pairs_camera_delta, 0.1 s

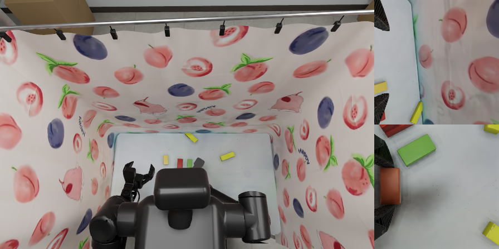R 44 317 1416, 15 12 98, 84 50 -19, 60. L -237 198 1236, 13 -56 82, 99 13 -7, 95. Camera 1448, -2 -34 -94

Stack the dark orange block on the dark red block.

R: position x=+0 y=-2 z=-6 rotation rx=+0.0 ry=+0.0 rz=-0.1 grip=-41
